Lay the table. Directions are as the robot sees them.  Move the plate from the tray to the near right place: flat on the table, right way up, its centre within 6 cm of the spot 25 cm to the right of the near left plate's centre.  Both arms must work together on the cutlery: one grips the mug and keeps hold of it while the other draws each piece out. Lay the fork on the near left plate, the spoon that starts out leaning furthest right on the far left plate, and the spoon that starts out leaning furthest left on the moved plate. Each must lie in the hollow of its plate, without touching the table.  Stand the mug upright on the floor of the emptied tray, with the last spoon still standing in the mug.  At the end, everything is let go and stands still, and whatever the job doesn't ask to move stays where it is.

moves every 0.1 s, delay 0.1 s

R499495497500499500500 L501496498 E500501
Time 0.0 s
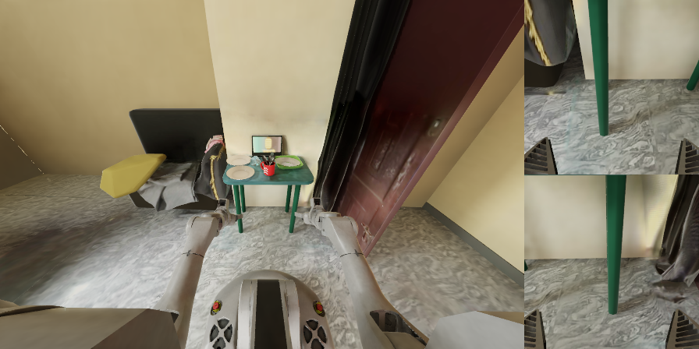C531 R563664408502564576600501496119e552602260 L455665404506567574600499493119e438602261 E500530

R498488494501498500500 L502491495501502500500
R494472485502494500500 L506478487502504500500
R490460477502491501500 L508468481502506500500
R490450471503489501500 L511458475502508499500
R490445468503488500500 L512452472503508500500
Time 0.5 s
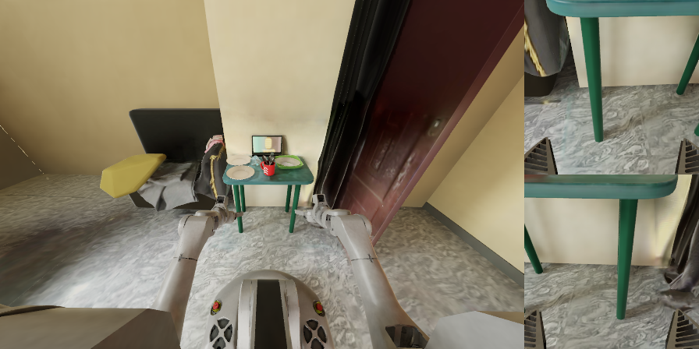C531 R560650401494562578600502506119e556603255 L457654399511564576599498487119e435603256 E500530

R493443467504488500500 L512449471503508500500
R492443467504488500500 L513449470503509500500
R491444468503488500500 L510448471504509500500
R490444469503488500500 L510449471504509500500
R493452474503490500500 L510450472503509500500
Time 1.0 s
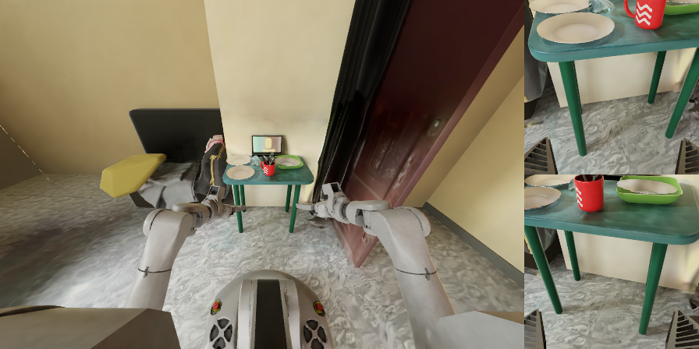C531 R553617383474555579595503530119e574603248 L464624384525558577595499470119e423600249 E500530

R495463478502493499500 L510451473503508500500
R501476486501496498500e549484503 L504463478501505502500e436464505
R502482489501497498500e534487503 L502464479501505503500e441463508
R505491496 L501466482501505503500e453468507
R502498499 L500471486501504503500e466474505
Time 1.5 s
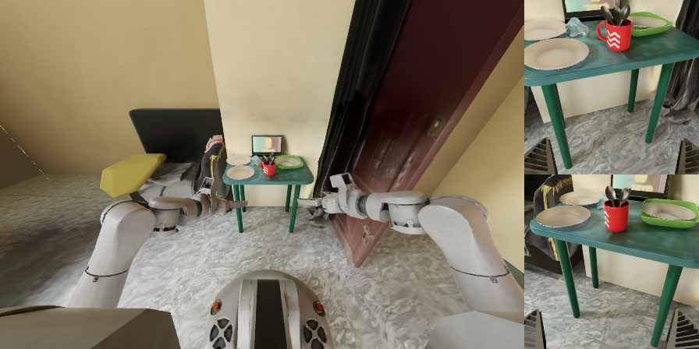C531 R551606376467554578593502537119e591599248 L469610376533555576592498461119e409593248 E500530

L497483494e482485503
Re508496501 L496494501
Re508496501 L499498501
R503500501
hold
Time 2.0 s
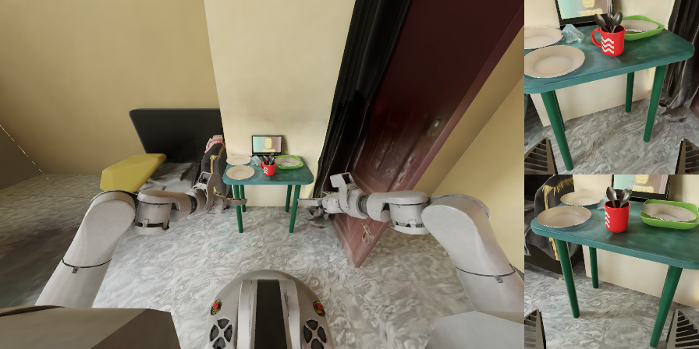C531 R551606376467553578593502538119e593598248 L468605373534556576591501459119e401587250 E500530

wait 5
B505500500
B510499500
B515499499
B519499499
B521499499
B521498499
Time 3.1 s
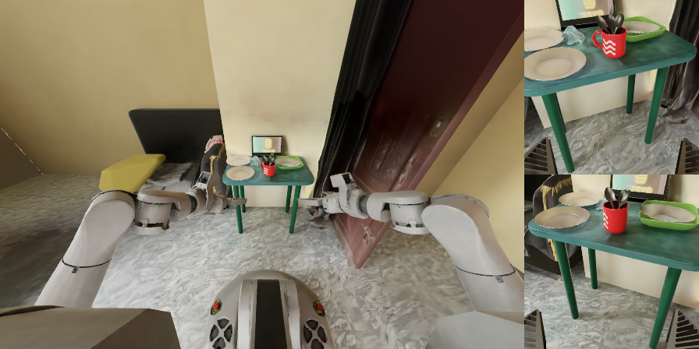C531 R551606380467553578593502537119e594598251 L468605377534555576591501459119e401588254 E500530

B522498499
B522498498
B522498498
B522497499
B522497499
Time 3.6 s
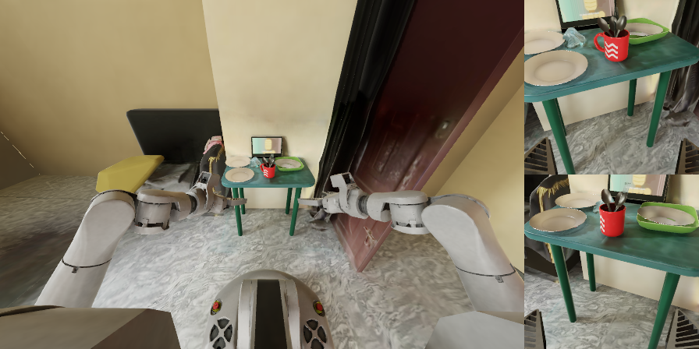C531 R551607382467553578592502538119e595599253 L469606378533555576592501460119e403589253 E500530

B522497498
B522497498
B522497498
B521497498
B521497498
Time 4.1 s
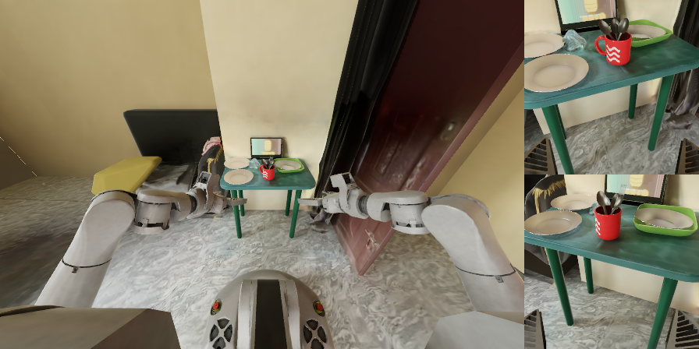C531 R550606378468553578593502537119e592598249 L467605375534555576591501458119e399588252 E500530

B521497498
B522497499
B522497499
B522497498
B522497498
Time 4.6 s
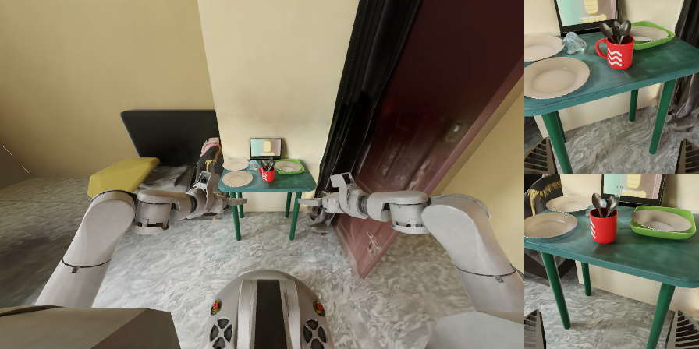C531 R551607379467553578592502538119e595599250 L469606375533555576592501460119e403589250 E500530

B522497498
B522497498
B522497498
B522497498
B522497499
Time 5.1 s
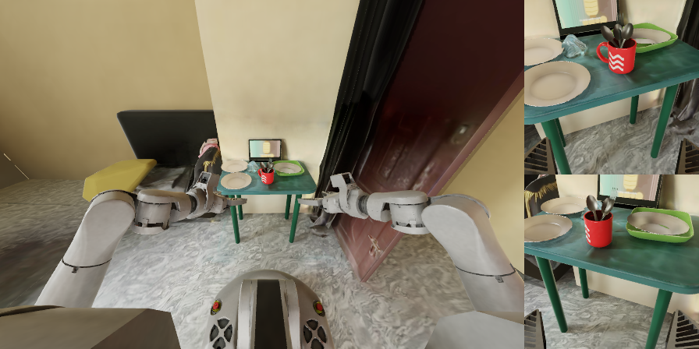C531 R547603378467553578593502538119e590595249 L464601375534555576591501459119e398584251 E500530

B522497499
B522497499
B522497498
B522497498
B522497498
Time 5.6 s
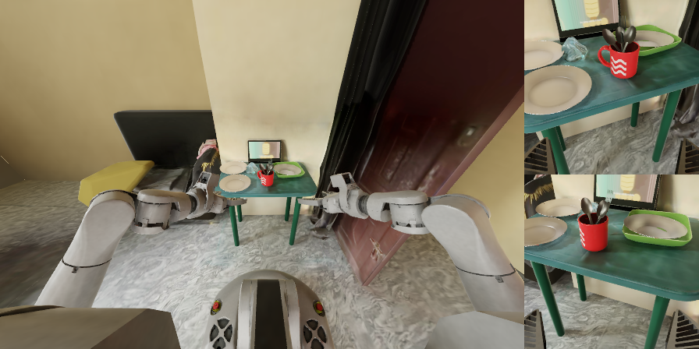C532 R555610380465553577592502540119e601601252 L473608375532555577592501461119e409591250 E500530

B522497498
B522497498
B522497498
B521497498
B521497499
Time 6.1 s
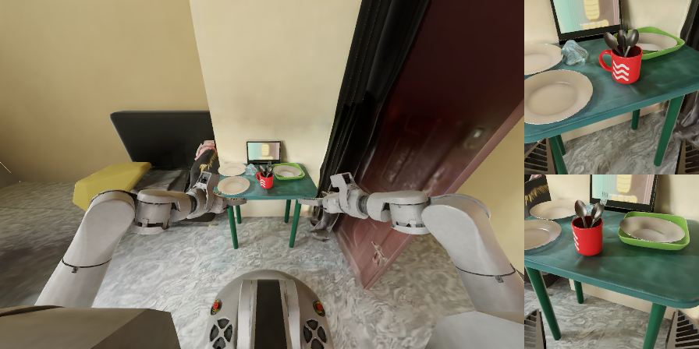C531 R551607382467553578592502538119e595599253 L469606378533555576591501459119e402589254 E500530

B521497499
B522497498
B522497498
B522497498
B522497498
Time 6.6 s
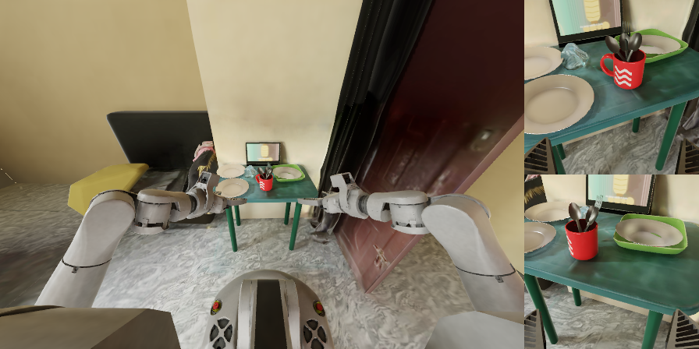C532 R547608378468553578593502537119e589600249 L464607376534555576591501458119e396590253 E500530

B522498498
B522498498
B522498499
B522497499
B522497498
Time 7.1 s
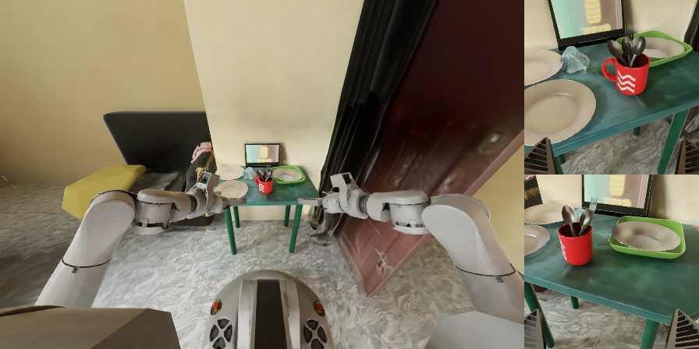C531 R553608379467553578592502538119e597600250 L470606375533555576591501460119e404589251 E500530

B522497498
B522497498
B522497498
B522497498
B522497498
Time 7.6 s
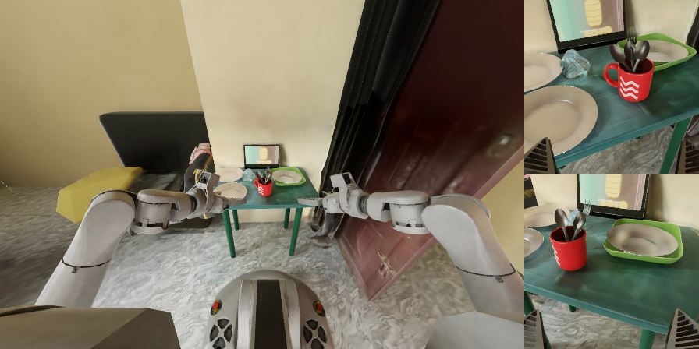C531 R554605375468553578593502537119e596597246 L471603372534555576591501458119e404587249 E500530

B522497499
B522497499
B522497498
B522497498
B522497498
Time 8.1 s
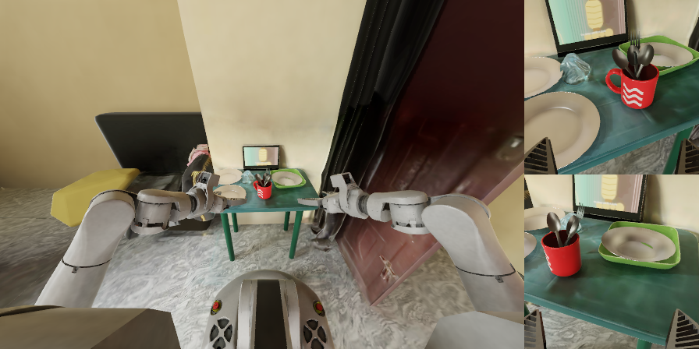C531 R550607376469553579593502536119e591599246 L467605374535555576590501457119e398588252 E500530

B522497498
B522497498
B522497498
B522497498
B521497499
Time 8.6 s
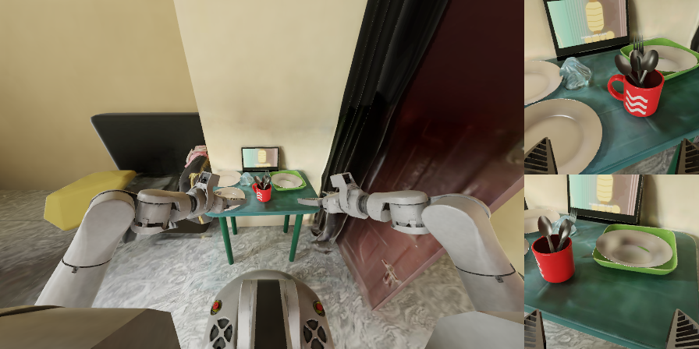C532 R551614378468553578593502537119e594605249 L469612375534555576591501459119e402595252 E500530

B521497499
B521497498
B522497498
B522497498
B517498499
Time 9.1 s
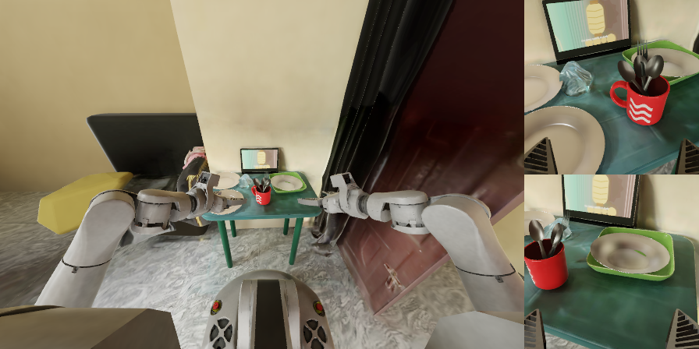C530 R551606381468553578593502537119e594598251 L469605378534555576591501459119e401588254 E500530

B512498499
B507498500
hold
hold
hold
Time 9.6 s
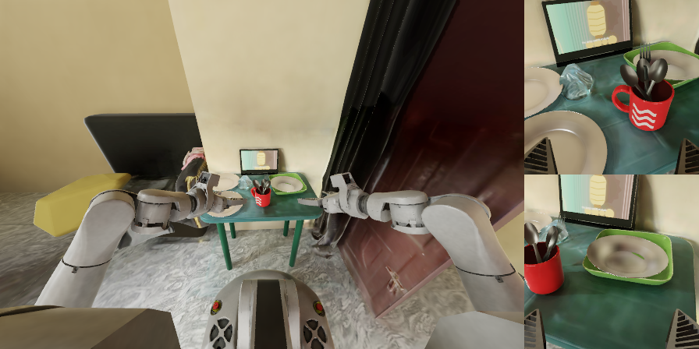C531 R551608379466553578592502539119e595600248 L468607374533555577592501460119e403590250 E500530

hold
R493503501501500500500
R485505503503500501500
R467512505508499504500e502500467
R453516507511499505500e499500457
R447523506512499505500
R444522508513499506500
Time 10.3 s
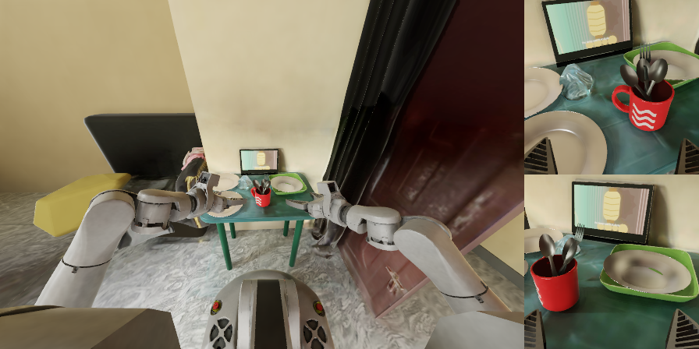C531 R533614383463539584592501540119e592601238 L468607374533555577592501460119e403590250 E500530

R444522509514499507494
R445521512515500507494
R456520519510500505500
R465517525506500504500
R477512527503500502500
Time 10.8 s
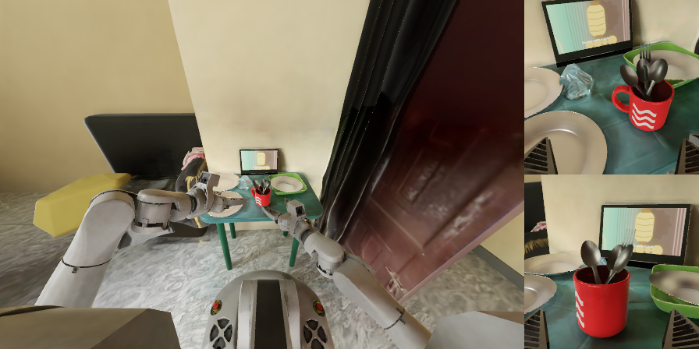C531 R509625388459519589591501541113e583604233 L468607374533555577592501460119e403590250 E500530

R485509523
R492502514
R495499504
R496499500
R496499499
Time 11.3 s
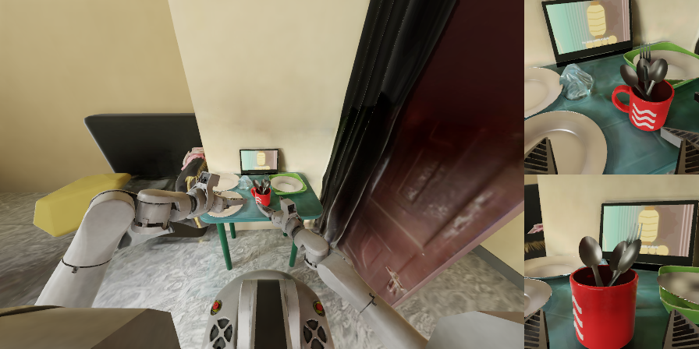C531 R505628396459517590591502541113e577607240 L468607374533555577592501460119e403590250 E500530

R496499499
R496499499
R496499499
R496499499
R496499499
R497499499
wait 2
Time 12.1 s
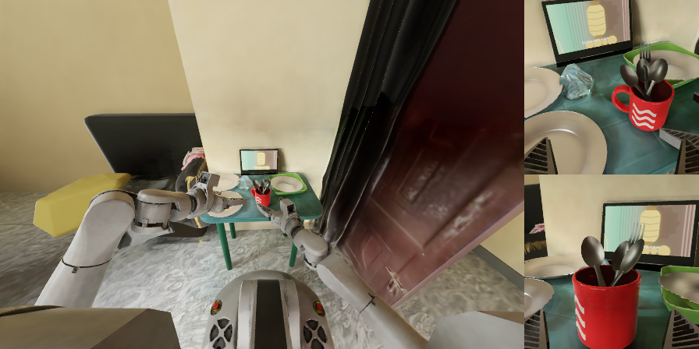C531 R504628396459517590591502541113e575607242 L468607374533555577592501460119e403590250 E500530

hold
R494501511
R489503521
R487504530501500500500
R486503533
R487501531
R489500527
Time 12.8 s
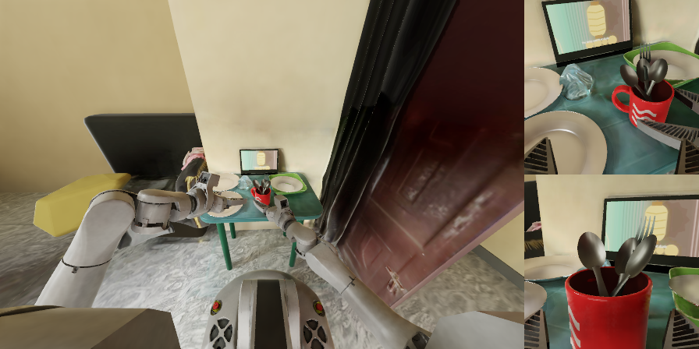C531 R498631408459517589591501542113e570607251 L468607374533555577592501460119e403590250 E500530

R494500515501501500460
R498498506501501500460
R500500501500500500460
R500500501500500500460
R501500500500500500460
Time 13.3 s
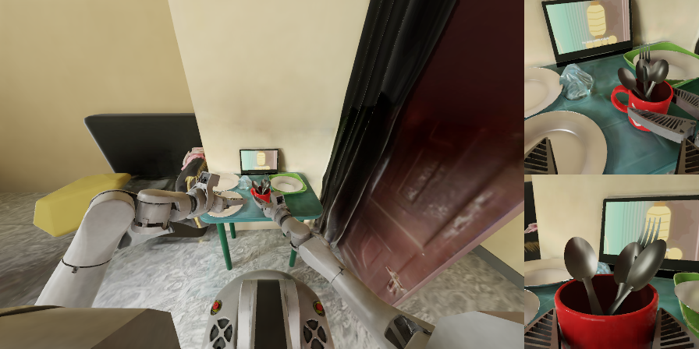C531 R496631412459516590591501541090e567607256 L468607374533555577592501460119e402589250 E500530

R501500500500500500460
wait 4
Le488490496
Le478479496
L498503500e474473496
L498503500e475471496
